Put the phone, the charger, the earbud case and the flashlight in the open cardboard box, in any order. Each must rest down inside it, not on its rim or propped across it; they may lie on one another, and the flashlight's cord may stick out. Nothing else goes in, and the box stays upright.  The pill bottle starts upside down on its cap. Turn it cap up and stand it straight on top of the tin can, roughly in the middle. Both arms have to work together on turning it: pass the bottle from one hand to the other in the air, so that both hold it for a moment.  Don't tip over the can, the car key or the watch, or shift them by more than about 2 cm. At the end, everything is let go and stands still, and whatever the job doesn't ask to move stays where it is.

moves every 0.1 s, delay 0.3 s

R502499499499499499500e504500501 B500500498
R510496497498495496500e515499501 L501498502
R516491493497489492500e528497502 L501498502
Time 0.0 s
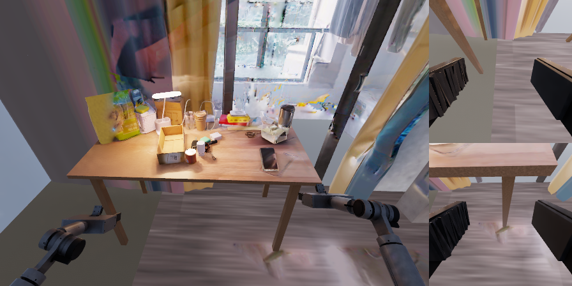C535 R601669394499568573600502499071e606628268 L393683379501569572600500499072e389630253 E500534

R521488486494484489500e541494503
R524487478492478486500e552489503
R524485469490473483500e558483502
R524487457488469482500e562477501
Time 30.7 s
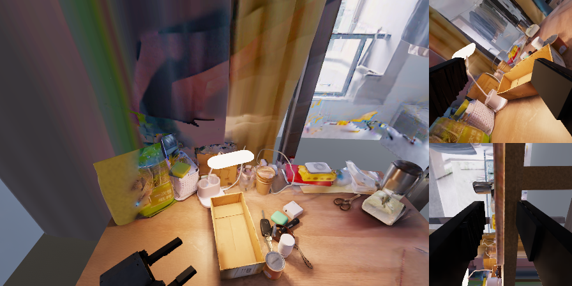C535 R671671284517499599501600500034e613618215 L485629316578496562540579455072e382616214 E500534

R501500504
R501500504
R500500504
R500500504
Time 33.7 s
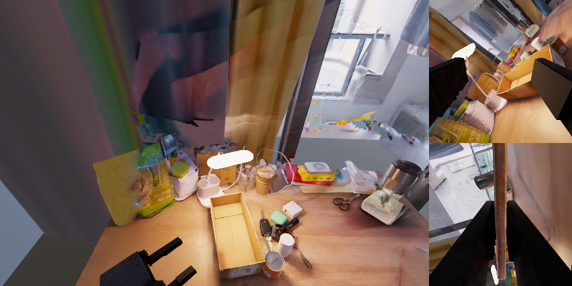C535 R667655294504505600469595496010e609609202 L485629316578496562540579455072e382616214 E500534

R496488505499497508491e508490491
R496488505499496508491e509490491
R495488505499496508491
R496488505500497507491
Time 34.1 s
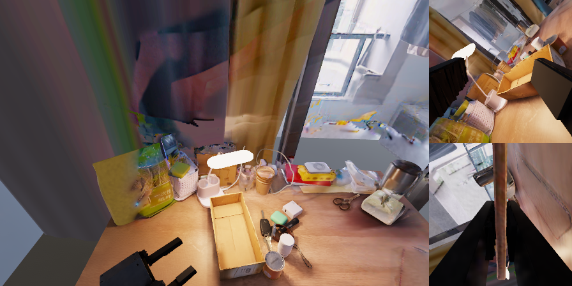C535 R665649296500506600459591494010e611606199 L485629316578496562540579455072e382616214 E500534

R498493503500498504491
R500498501
hold
hold
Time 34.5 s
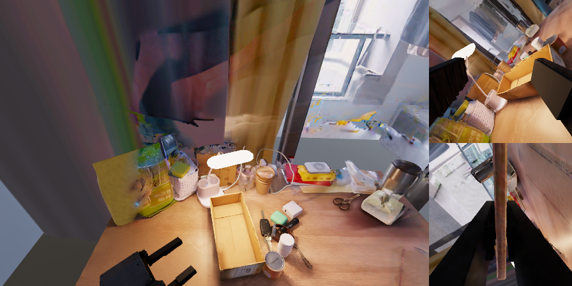C535 R664645298495506600450586492010e613604197 L485629316578496562540579455072e382616214 E500534

hold
R493501506500498501491e501502502
R471503524501491503491e503508509
R442505546503483505491e506517518
R413502563505475506491e509524528
R387494569506467506491e511529538
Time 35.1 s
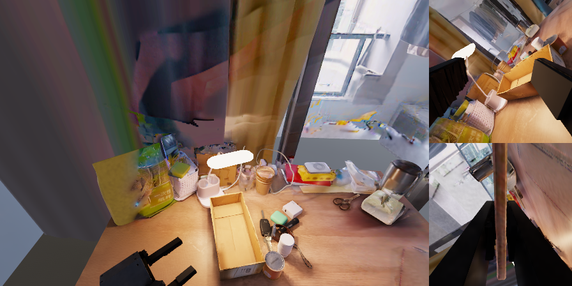C535 R659646302489506599449585489010e615606199 L485629316579496562540579454072e382616214 E500534

R368484566506461504491e511532548
R357477554507457500491e511532557
R354471537509456495491e510529564
R359470518510456490491e508525570
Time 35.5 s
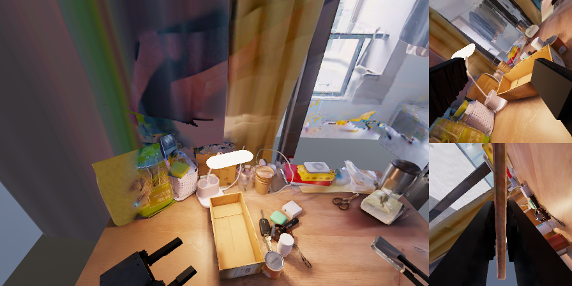C535 R613644329445498584452582470010e618616214 L485629316578496562540579455072e382616214 E500534

R373475501512458484491e506519574
R393482492514463479491e504512577
R416491490515468475491e502504576
R438500493517474472491e500497574
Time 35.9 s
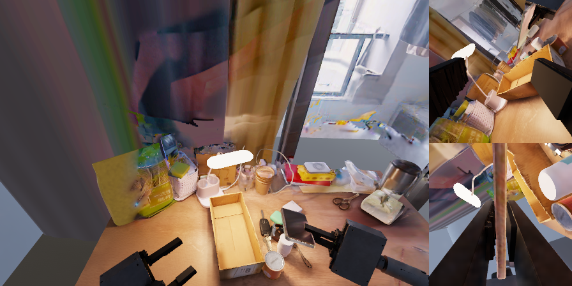C535 R553634337405502533488591461010e621625241 L485629316578496562540579455072e382616214 E500534

R457504501519480473491e499491569
R473506509519486475491e499487561
R485505516517491477491e499485552
R492503518515495481491e499485542
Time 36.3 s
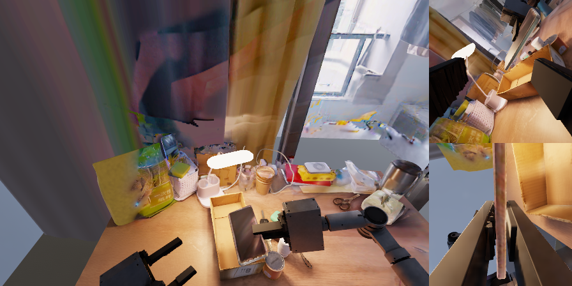C535 R525634333407537498537592487010e622626270 L485629316578496562540579454072e382616214 E500534

R497500518512498487491e499488530
R500500511507499493491e500492517
R500499504502499497491e500497507
hold
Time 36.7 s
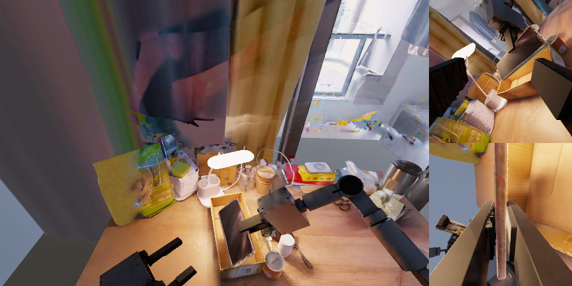C535 R521636340421562502561578510010e621621288 L485629316578496562540579455072e381616214 E500534

hold
hold
hold
R497505500501500496491
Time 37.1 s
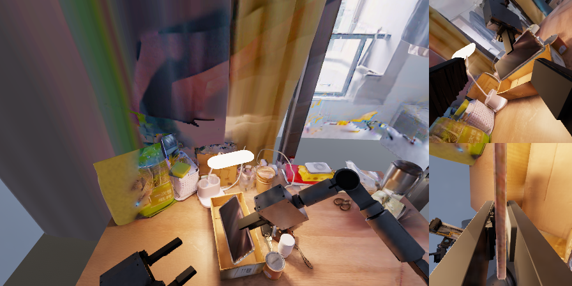C535 R521636340423564502564576512010e621619292 L485629316578496562540579454072e381616214 E500534

R494510499502500492491
R494510499502500491491
R494510499502500491491
R494510500502500492491
R495510500502500493491
